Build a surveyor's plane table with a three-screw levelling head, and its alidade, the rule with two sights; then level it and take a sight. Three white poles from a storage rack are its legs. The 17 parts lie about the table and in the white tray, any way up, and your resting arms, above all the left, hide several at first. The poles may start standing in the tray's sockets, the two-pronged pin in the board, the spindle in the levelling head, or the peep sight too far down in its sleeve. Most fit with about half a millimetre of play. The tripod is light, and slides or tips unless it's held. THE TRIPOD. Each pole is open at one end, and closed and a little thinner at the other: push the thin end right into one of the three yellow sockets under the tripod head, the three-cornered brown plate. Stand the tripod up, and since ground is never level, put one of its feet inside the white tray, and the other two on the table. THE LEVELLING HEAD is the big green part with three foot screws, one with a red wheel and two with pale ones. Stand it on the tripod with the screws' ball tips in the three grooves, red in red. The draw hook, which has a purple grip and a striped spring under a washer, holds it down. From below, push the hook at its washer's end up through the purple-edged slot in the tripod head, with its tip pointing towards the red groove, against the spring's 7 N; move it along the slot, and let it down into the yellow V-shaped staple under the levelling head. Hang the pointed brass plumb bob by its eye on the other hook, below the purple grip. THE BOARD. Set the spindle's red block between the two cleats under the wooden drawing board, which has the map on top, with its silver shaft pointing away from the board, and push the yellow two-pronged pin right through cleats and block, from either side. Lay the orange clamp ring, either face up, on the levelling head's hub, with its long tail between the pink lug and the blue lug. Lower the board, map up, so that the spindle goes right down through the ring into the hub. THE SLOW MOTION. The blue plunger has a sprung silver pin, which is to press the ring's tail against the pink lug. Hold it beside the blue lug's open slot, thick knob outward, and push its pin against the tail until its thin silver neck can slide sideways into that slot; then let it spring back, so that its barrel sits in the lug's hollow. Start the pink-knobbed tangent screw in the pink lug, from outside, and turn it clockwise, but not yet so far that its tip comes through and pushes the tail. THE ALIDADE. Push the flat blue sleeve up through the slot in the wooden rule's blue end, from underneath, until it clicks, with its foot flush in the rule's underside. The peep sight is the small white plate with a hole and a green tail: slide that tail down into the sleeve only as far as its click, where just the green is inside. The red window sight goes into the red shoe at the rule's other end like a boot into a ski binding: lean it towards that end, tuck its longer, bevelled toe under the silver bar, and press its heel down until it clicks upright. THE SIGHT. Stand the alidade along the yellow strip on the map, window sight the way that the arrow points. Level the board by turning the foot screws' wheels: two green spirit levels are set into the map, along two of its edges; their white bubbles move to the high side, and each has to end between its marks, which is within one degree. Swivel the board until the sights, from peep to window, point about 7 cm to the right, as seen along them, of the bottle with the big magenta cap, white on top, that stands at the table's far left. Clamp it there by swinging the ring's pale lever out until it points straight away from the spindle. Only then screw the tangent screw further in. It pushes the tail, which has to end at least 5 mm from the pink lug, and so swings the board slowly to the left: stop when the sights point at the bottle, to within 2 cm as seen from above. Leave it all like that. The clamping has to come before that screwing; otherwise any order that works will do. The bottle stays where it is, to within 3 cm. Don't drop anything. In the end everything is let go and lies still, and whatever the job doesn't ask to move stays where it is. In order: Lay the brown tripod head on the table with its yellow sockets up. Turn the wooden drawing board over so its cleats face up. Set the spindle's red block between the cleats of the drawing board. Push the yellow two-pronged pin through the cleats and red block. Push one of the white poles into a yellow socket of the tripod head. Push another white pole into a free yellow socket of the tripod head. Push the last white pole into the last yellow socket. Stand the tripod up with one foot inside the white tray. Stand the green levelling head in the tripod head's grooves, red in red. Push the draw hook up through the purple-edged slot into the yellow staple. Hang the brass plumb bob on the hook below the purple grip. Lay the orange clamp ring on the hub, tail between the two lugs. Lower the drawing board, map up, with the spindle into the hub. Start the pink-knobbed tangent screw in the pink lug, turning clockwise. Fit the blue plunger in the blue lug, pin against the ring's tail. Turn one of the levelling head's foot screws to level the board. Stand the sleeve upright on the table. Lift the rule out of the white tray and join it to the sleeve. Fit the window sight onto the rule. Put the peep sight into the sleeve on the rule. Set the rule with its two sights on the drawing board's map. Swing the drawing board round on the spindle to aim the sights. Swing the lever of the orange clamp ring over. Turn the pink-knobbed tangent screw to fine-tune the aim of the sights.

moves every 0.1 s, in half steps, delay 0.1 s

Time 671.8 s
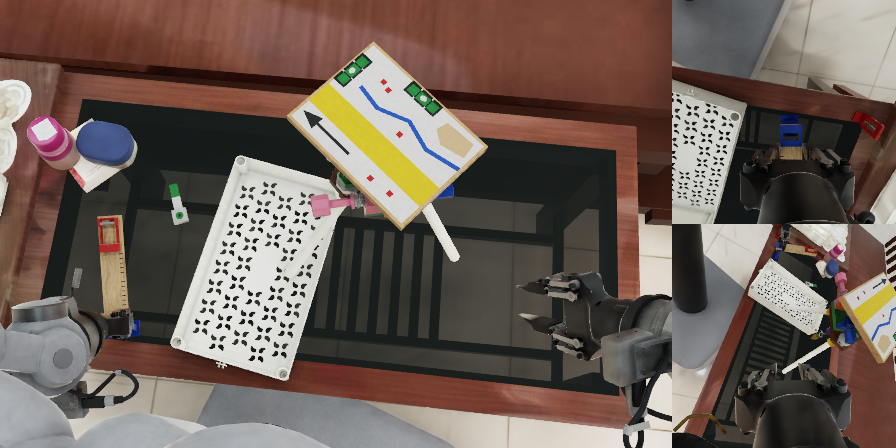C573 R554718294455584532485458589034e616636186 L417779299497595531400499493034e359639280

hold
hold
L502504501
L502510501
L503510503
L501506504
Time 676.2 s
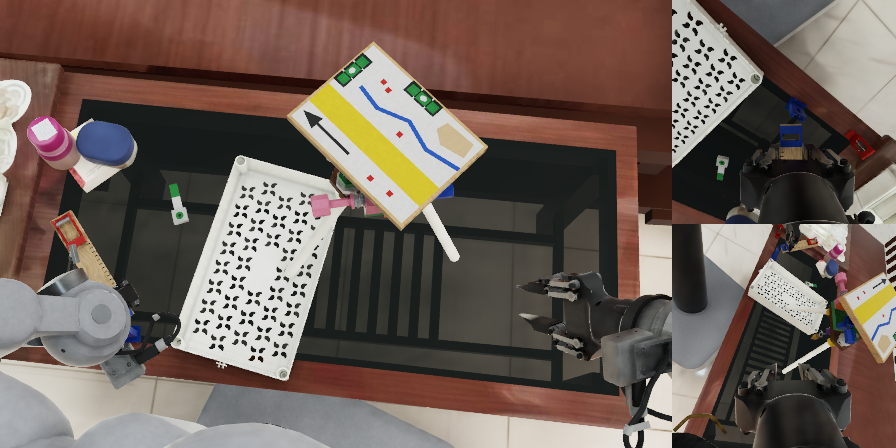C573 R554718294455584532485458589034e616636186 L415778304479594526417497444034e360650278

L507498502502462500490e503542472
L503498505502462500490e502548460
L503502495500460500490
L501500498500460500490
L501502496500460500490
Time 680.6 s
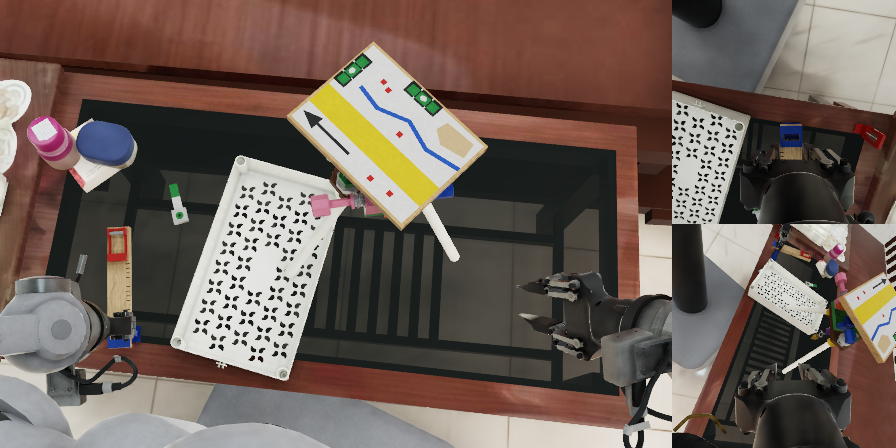C573 R554718294455584532485458589034e616636186 L418780296499599516400500495034e355644263

L497506511488500501490
L498506509489500499490
L498504507494500500490
L498502507
hold
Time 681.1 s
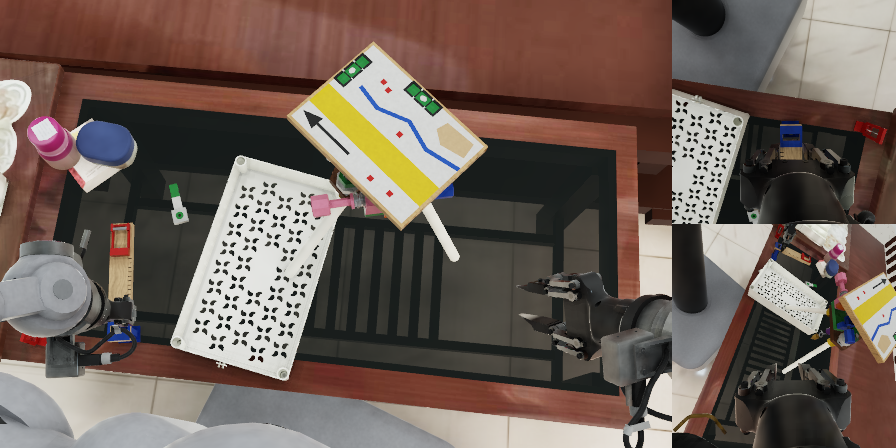C573 R554718294455584532485458589034e616636186 L418780298499600507400500495034e355646265

hold
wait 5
L500502498502498500490
L500502498502496500490
L499504496
L500504500
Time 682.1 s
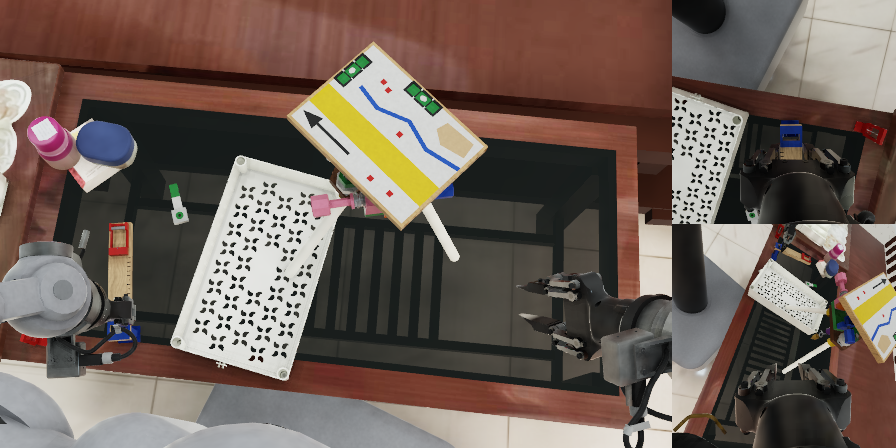C573 R554718294455584532485458589034e616636186 L418781298499600508400500494034e355646265

L500506502
L500506502
L499506502
L499506502
L500504502
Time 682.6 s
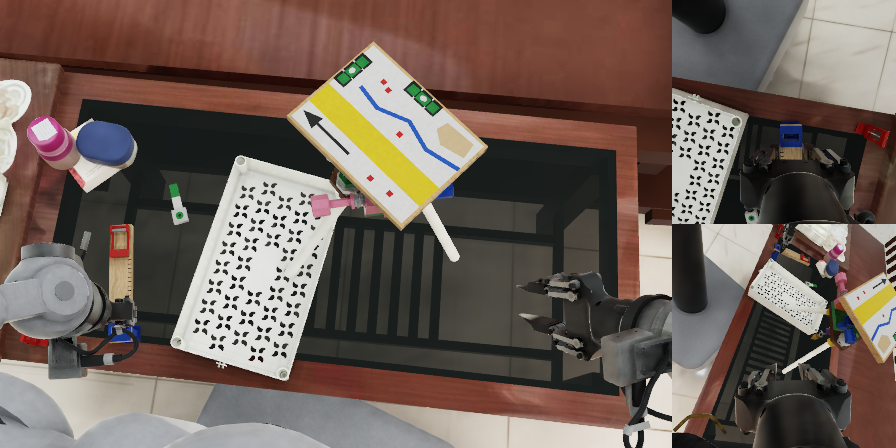C573 R554718294455584532485458589034e616636186 L418782298499600508400500493034e356648264

L500500502
hold
hold
hold
L499506502
L500512502
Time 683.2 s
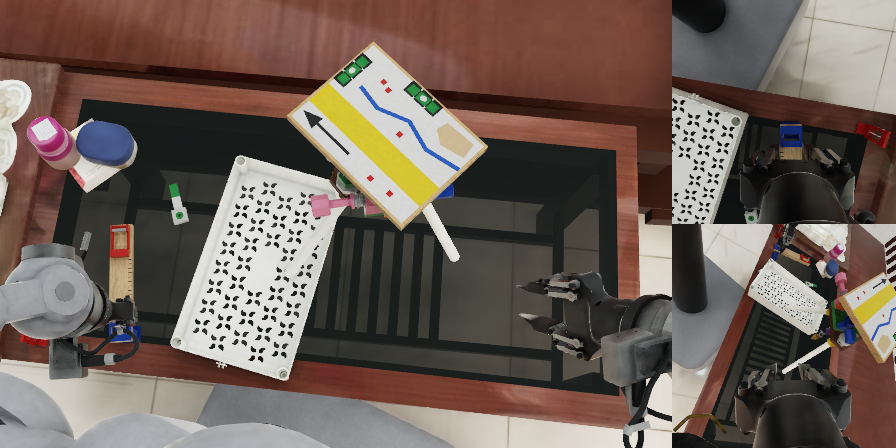C573 R554718294455584532485458589034e616636186 L418783298499600508400500493034e356649263

L500512500
L500512500
L500516500
L500516500
L500516500
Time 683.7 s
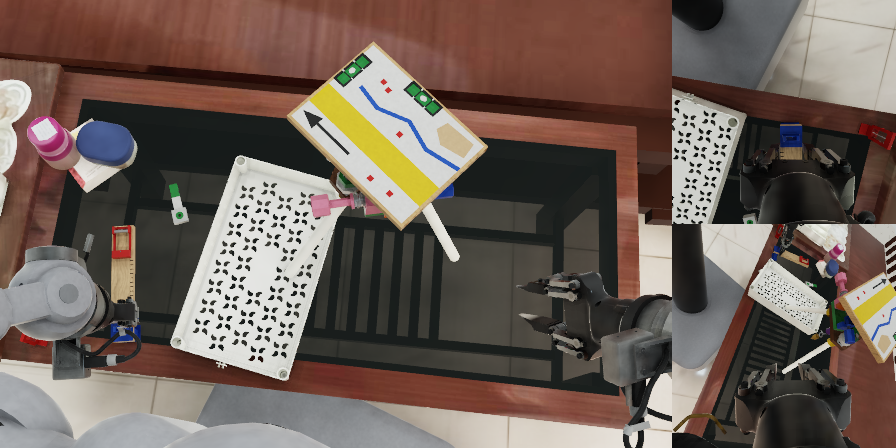C573 R554718294455584532485458589034e616636186 L418786298499600508400500493034e356652262

L500516500
L500516498
L500514500
L502514500
L502516500
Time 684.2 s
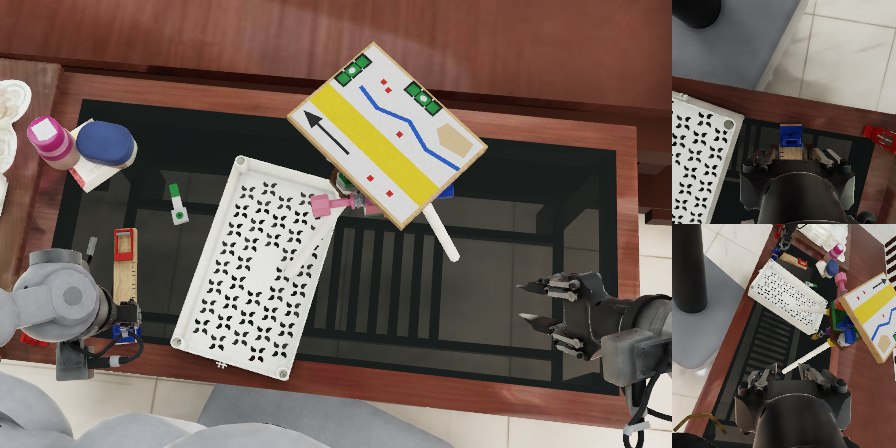C573 R554718294455584532485458589034e616636186 L418789298499600508400500493034e357655260

L500516500
L500514500
L500514500
L500514500
L500510500
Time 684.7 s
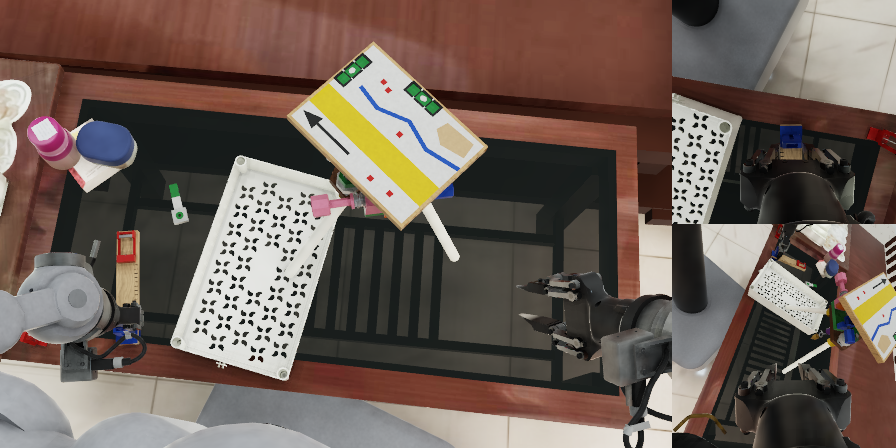C573 R554718294455584532485458589034e616636186 L418793298499600508400500493034e358658259

L500506500
L502506500
L502506500
L500506500
L500506500
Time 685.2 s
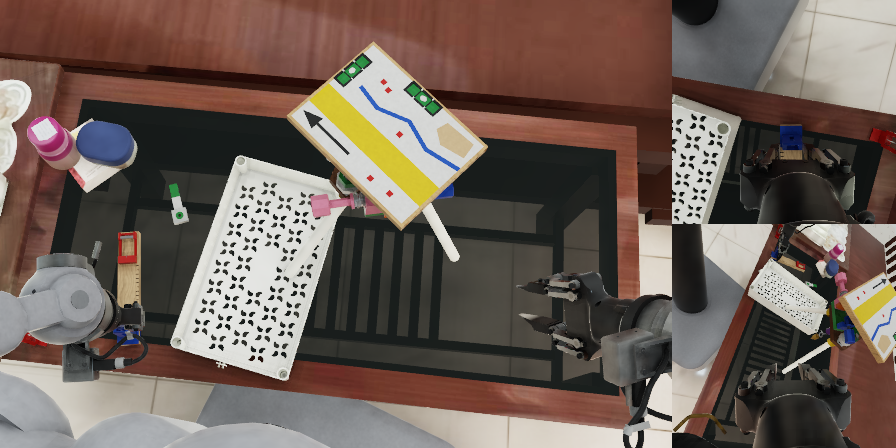C573 R554718294455584532485458589034e616636186 L418794298499600508400500493034e359659259

L500506500
L500500500
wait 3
L500500500500500500514
L500500500500500500514
L500500500500500500512
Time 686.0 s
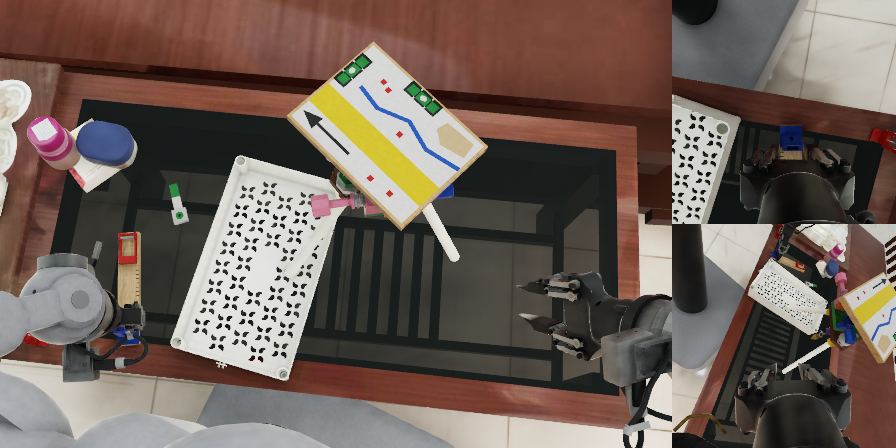C573 R554718294455584532485458589034e616636186 L418794298499600508400500493039e359660259

hold
hold
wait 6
L500462500
L500424500
L490422501501486504500
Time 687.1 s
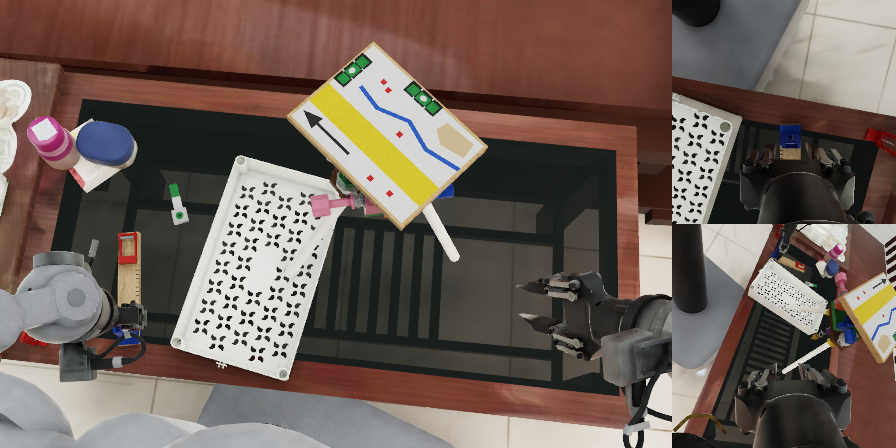C573 R554718294455584532485458589034e616636186 L417789298499600508400500492047e358656260

L478438493502472510500
L462466487504456515500
L451488488506442517500
L451498486510438516500e501526463
L449496486513438517500e503528464
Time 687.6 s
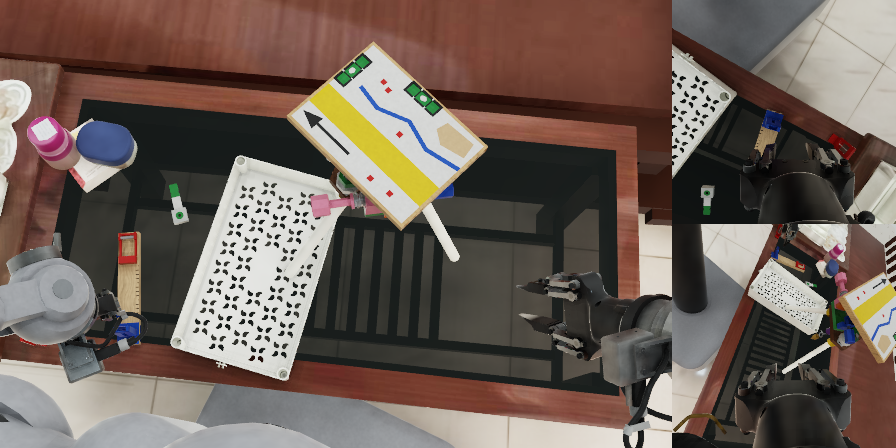C573 R554718294455584532485458589034e616636186 L408779297483598510411489455047e355650259

L450496484515440517500
L451498486517440516500
L451498488519442516500
L450500490522444515500
L459500494520454513500e524552426
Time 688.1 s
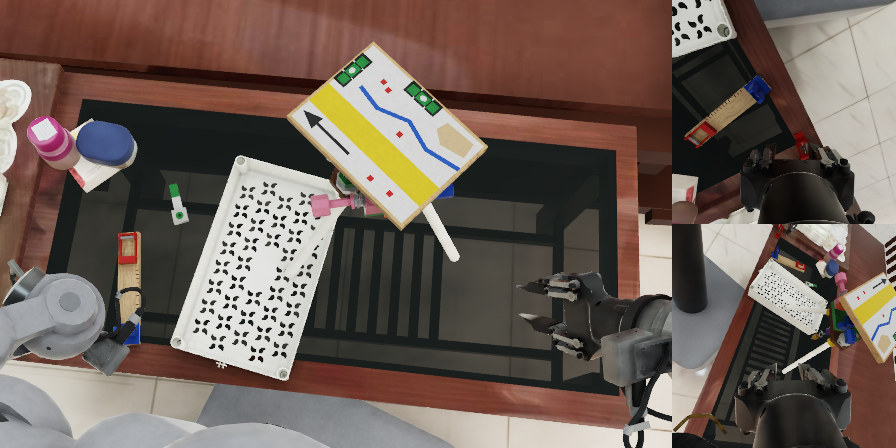C573 R554718294455584532485458589034e616636186 L394777295462592510452489413047e358659247

L466500490516464513500e532558415
L474502488515468509500
L475502492512472507500
L484502494507484502500e530532447
L497502497e514514474
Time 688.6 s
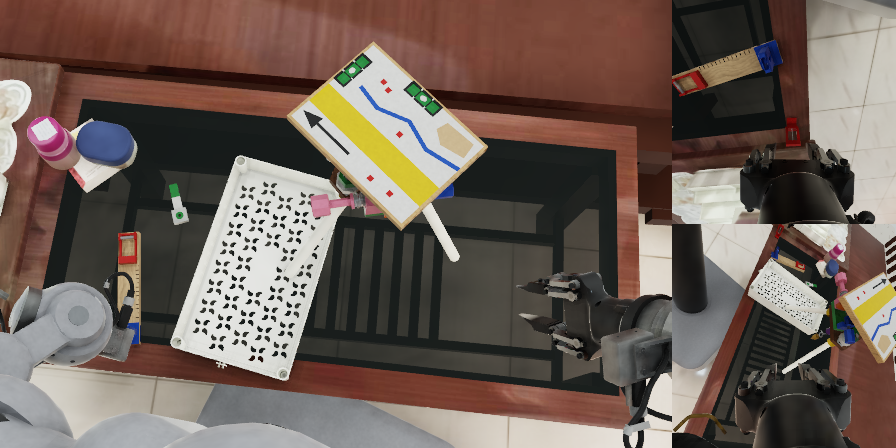C573 R554718294455584532485458589034e616636186 L386777293451587510479499402047e364670231

L498500499
hold
hold
L493514498500502502496
L485522498
L484524494e528522458
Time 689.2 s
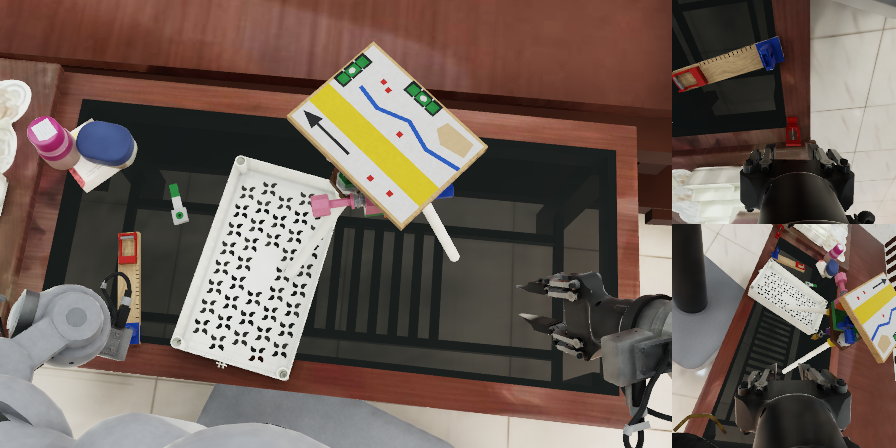C573 R554718294455584532485458589034e616636186 L385778294451586511480501402045e366672227

L487520497e536528447
L493514496
L492508502
L493510504e530522465
L492514502e542528454
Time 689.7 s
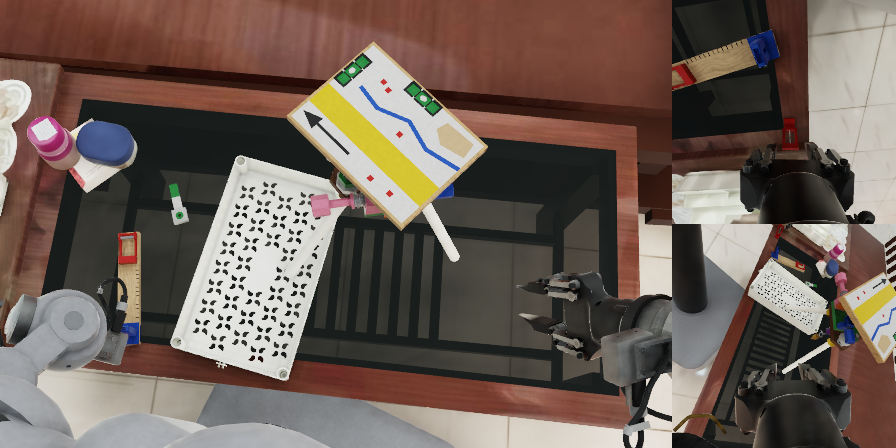C573 R554718294455584532485458589034e616636186 L382782293450586511479500402043e371676220

L494516500
L491512504
L495506503e518512483
Le518510481
hold
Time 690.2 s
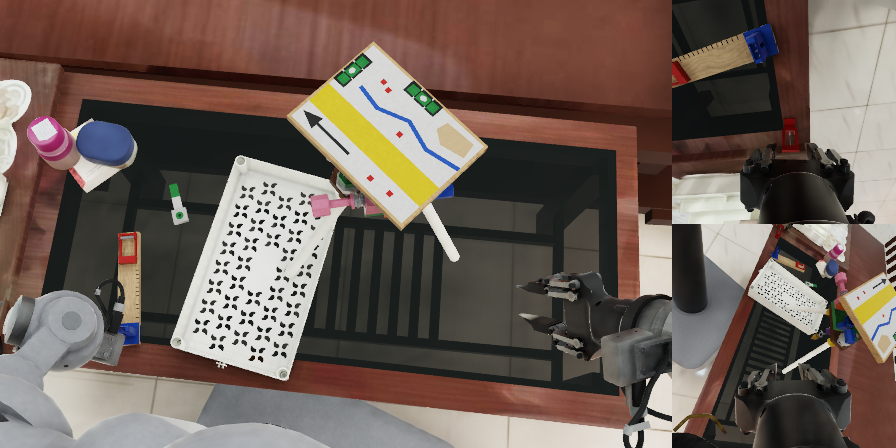C573 R554718294455584532485458589034e616636186 L381784293450586510479500402043e378680214

hold
L500502502502500500460
L500502500500502500460
L500500498500500500471
L499500496500500500476
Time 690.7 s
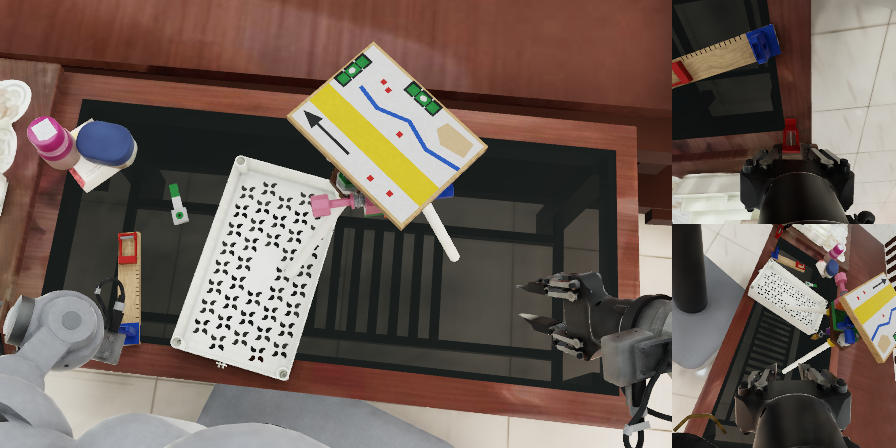C573 R554718294455584532485458589034e616636186 L381784294450586511479501402025e378680214

L500500498500500500476
L500500498500500500476
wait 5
L502464501500502498490
L503428503498502499490
L519444541484524496490
L540478566471544491490e461500590
L544492582470550489490e461502613
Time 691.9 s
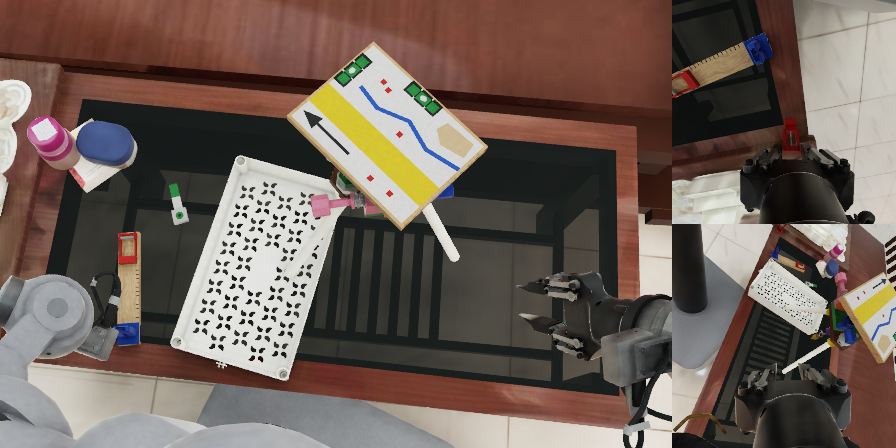C573 R554718294455584532485458589034e616636186 L384776296454589507468491406025e373677219

L543500580470550487490
L539502579470552489490
L539502579474552486490e472472631
L541502578475552484490e472458633
L533498580476554488490
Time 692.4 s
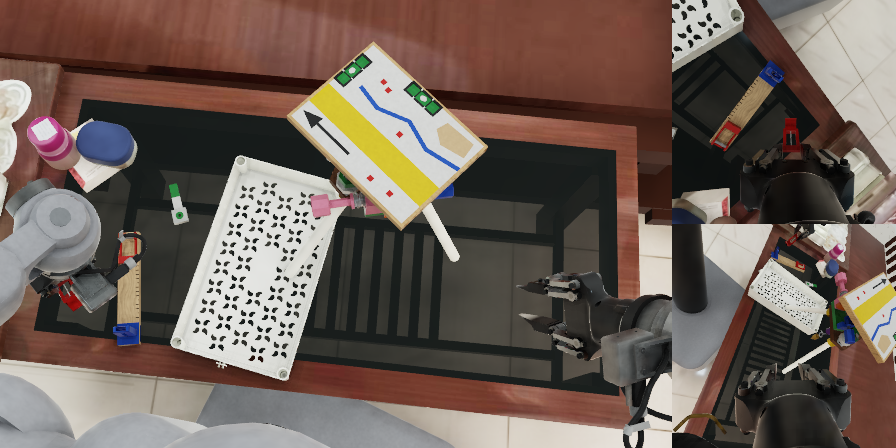C573 R554718294455584532485458589034e616636186 L397777313470595499426476437025e366674248

L535500573478550485490
L537502571481548484490e507472599
L527502563486538487490e505464590
L515498552489532490490
L517500541492526492490
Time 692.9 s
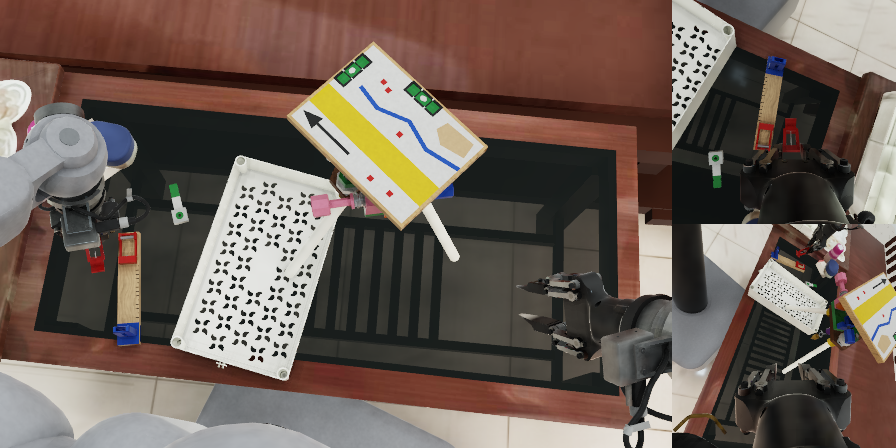C573 R554718294455584532485458589034e616636186 L406778328481598491404480480025e366669271

L518500537494522491490e510484547
L512500522497512495490e503480536
L491496513
L497498503
L499498504
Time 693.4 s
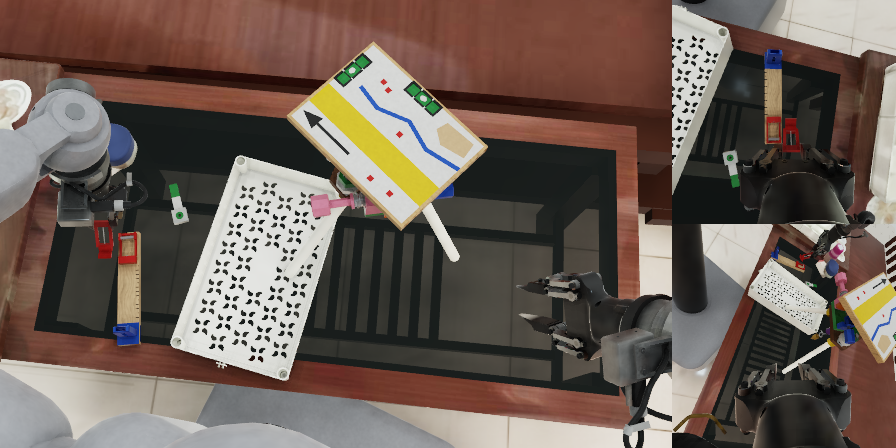C573 R554718294455584532485458589034e616636186 L409778333485598489402484493025e368667278

L499498504
L499498504
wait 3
L515502502
L532504504
L532504502e506492525
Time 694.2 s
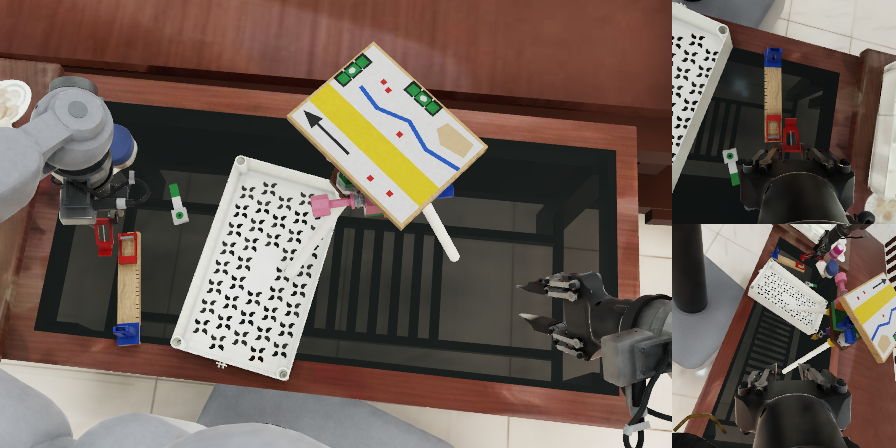C573 R554718294455584532485458589034e616636186 L410778334484598489402483493025e369667279

L525506502e504482530
L516504506
L521506501
L513512501e503488518
L504514501e502482522
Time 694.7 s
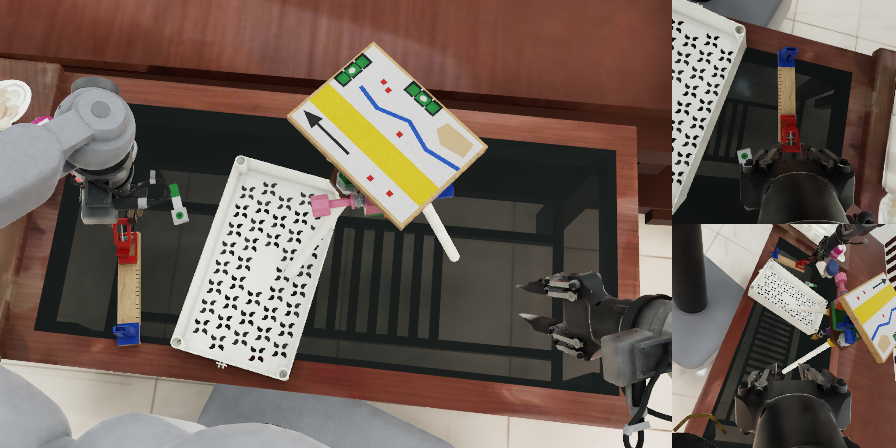C573 R554718294455584532485458589034e616636186 L416779334485598489402484493025e371668283

L496508501
L502504501501498498490
L505502503
L498500500505500495490e485466506
L496500499507500488490e476450502
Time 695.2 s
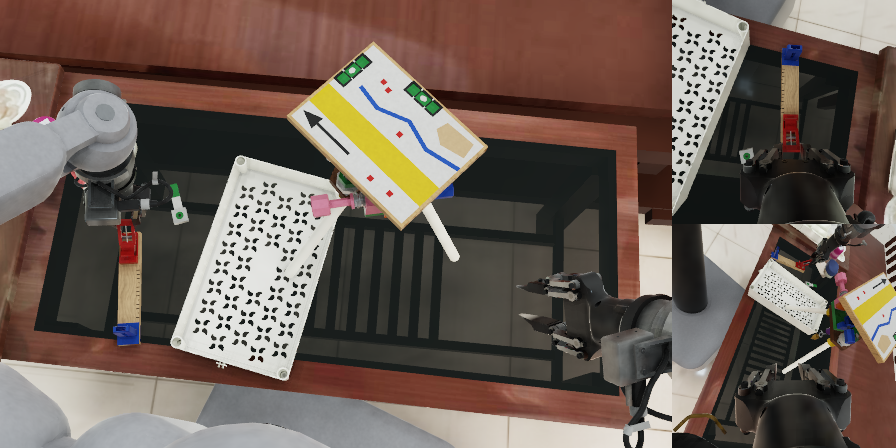C573 R554718294455584532485458589034e616636186 L417781335487599490401486492025e370664286

L489496497507502488490
L492500492508502490490
L494500491510502489490
L494500493510502489490
L494500493509500494490
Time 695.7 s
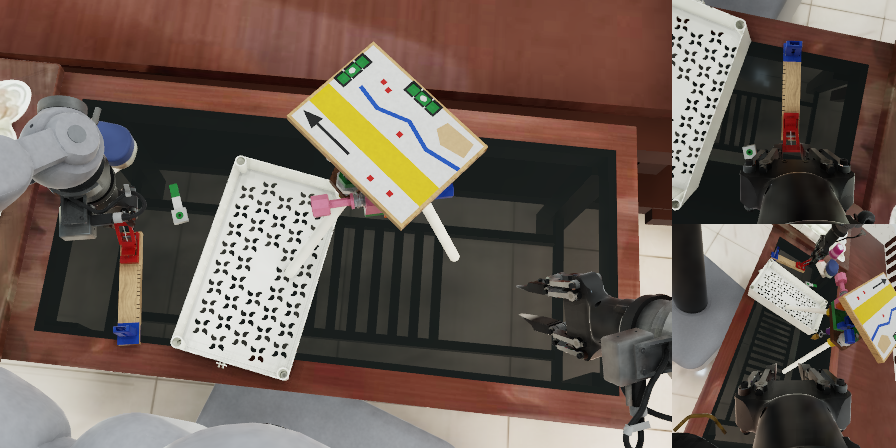C573 R554718294455584532485458589034e616636186 L416781335498600498400498492025e365654284

L499500494508500500490e492474502
L500500494e497484505
L503500497
hold
hold
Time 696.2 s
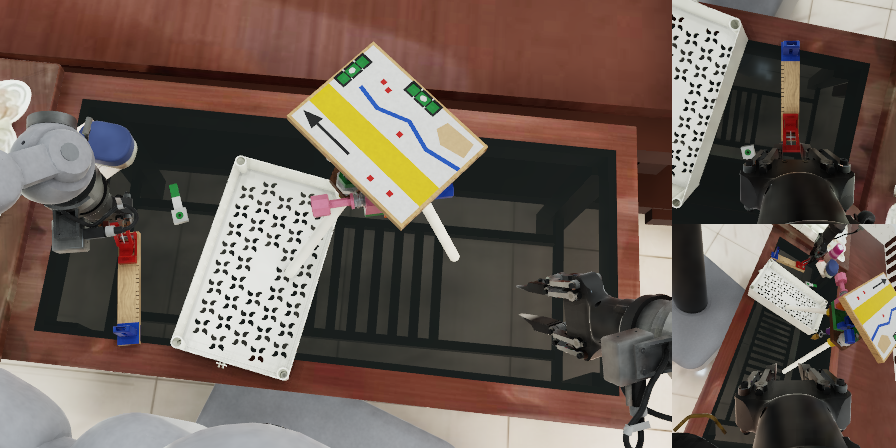C573 R554718294455584532485458589034e616636186 L415781334499600503400499492025e363649284

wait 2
L502500500504500499490
L502506500
L497510497506500500490
L497510503510500499490
L498506500508500500490
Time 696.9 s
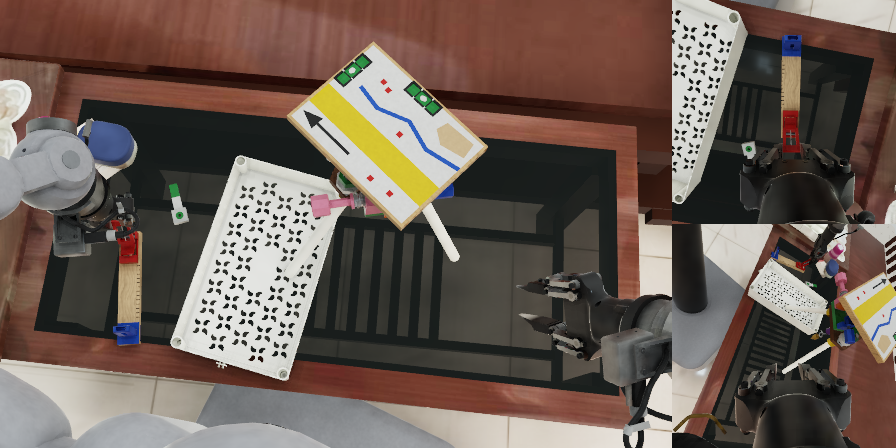C573 R554718294455584532485458589034e616636186 L415781335499600508400500492025e363649284

L498502500506500500490
L499498502506500500490
L499496504509500502490
L498498500517500502490
L499504490521500501490
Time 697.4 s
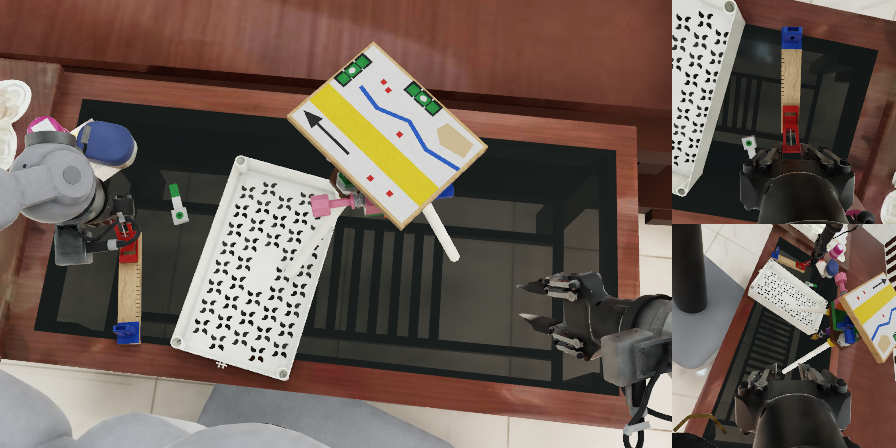C573 R554718294455584532485458589034e616636186 L415781338499599517400500492025e362648283

L501508479521500501490
L501510479521500501490
L501506479521500501490
L502502475519500501490
L501500473519502501490
